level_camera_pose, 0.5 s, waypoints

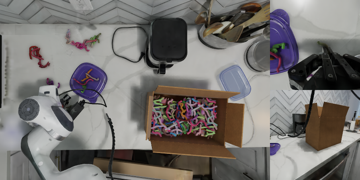R -316 935 -50, 0 100 -1, -65 -1 -76, 7. Camera 967, 3 100 3, 100 -3 0
R421734237500600499435499424007

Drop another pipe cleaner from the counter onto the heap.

R453686234500600500437500423000
